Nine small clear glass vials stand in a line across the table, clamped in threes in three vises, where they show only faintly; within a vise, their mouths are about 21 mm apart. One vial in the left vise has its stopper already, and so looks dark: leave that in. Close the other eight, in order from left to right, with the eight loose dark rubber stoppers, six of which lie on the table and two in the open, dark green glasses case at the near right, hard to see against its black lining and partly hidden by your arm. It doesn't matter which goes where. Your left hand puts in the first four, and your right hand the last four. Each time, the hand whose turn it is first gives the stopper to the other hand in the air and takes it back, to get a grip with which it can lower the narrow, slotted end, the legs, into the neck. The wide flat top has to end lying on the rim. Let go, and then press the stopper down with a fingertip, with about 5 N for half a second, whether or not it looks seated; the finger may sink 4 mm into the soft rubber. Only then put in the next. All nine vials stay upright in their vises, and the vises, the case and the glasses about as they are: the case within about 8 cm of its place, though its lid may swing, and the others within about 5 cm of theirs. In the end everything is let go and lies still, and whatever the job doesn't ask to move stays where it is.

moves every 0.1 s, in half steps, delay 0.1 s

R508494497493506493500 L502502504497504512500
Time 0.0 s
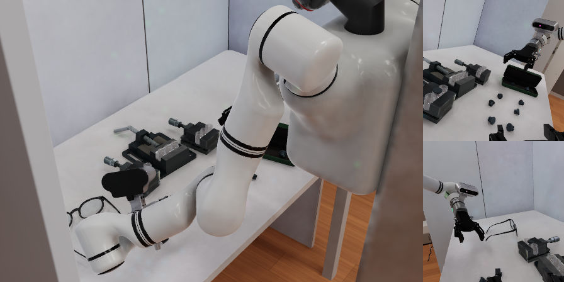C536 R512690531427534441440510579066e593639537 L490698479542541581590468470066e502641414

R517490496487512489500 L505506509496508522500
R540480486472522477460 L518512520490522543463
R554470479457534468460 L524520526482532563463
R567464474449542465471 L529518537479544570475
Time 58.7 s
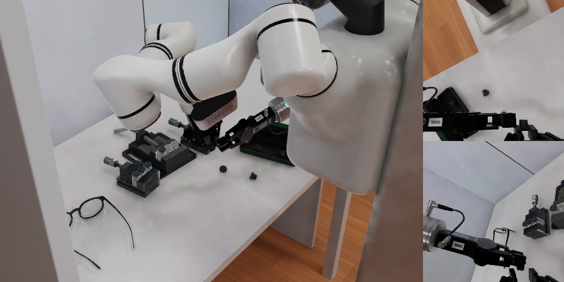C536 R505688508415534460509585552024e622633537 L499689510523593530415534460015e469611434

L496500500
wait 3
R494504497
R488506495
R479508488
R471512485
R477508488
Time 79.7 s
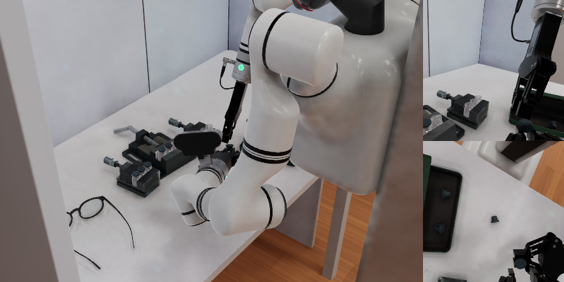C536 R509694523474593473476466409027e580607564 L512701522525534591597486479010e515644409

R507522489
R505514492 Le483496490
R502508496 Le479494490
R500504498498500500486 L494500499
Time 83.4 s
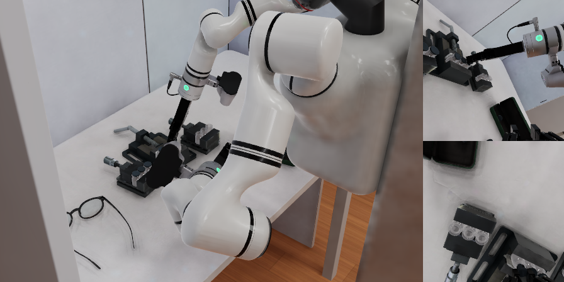C536 R476706540469595507475498403014e551609543 L508687501524534591555418517024e506630384

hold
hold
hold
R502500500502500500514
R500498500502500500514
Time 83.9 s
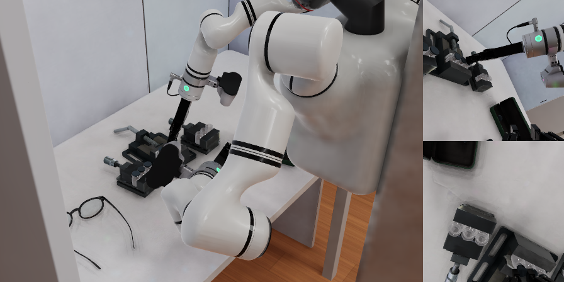C536 R476707540469595507475498403016e551609543 L508687501524534591555418517024e506630384

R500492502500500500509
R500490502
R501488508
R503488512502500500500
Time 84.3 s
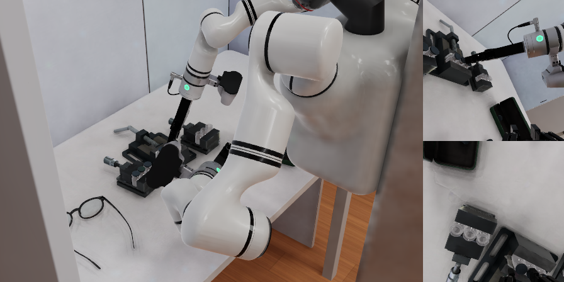C536 R476706540469595507475499403027e551609544 L508687501524534591555418517024e506630384

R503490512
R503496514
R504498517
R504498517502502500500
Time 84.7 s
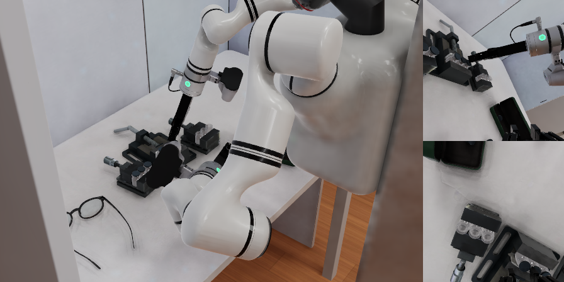C536 R477705543469595507475500403027e552608545 L508687501524534591555418517024e506630384

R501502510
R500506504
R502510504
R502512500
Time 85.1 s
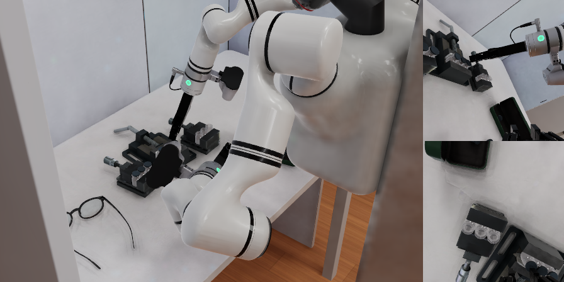C536 R477705545469595508475500403027e552608546 L508687501524534591555418517024e506630384

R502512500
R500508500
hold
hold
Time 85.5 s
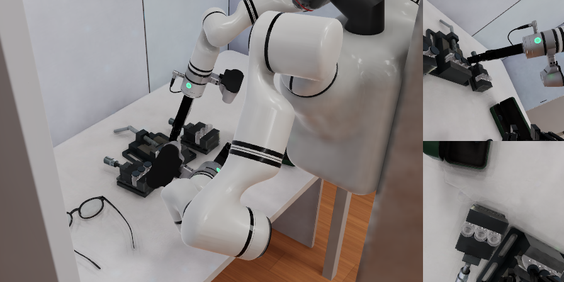C536 R477707545469595508475500403027e552609545 L508687501524534591555418517024e506630384

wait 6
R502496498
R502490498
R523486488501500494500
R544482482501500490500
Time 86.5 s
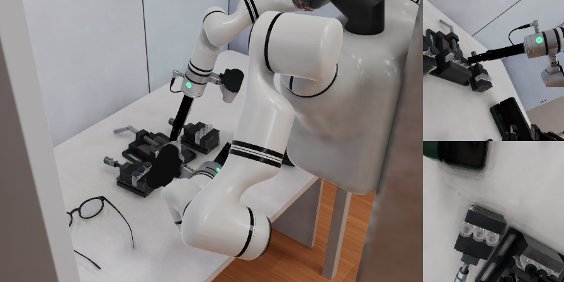C536 R478706544470595508475500403027e553609546 L508687501524534591555418517024e506630384

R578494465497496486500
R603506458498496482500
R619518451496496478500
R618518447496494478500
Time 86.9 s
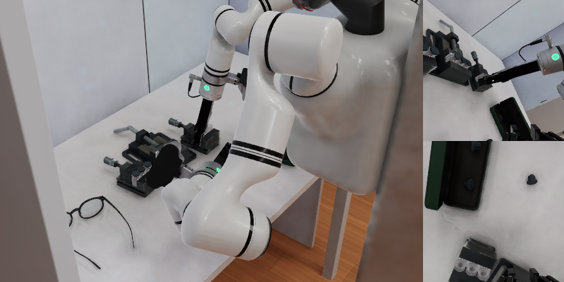C536 R495706534481598505477500403027e557608551 L508687501524534591555418517024e506630384

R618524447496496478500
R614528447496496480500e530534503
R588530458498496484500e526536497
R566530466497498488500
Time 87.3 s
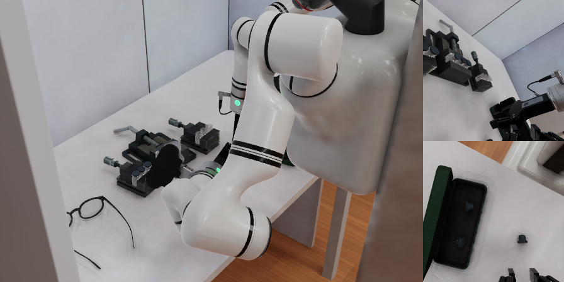C536 R518711524496600501480500402027e562612553 L508687501524534591555418517024e506630384

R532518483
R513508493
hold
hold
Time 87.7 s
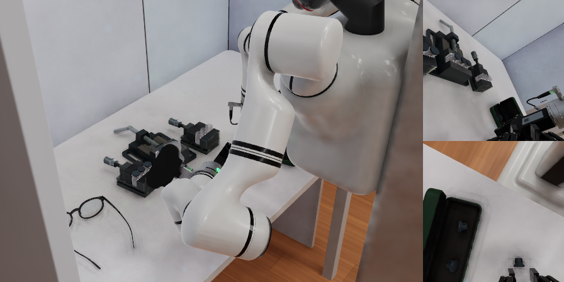C536 R524714520500600500481500402027e564615552 L508687501524534591555418517024e506630384

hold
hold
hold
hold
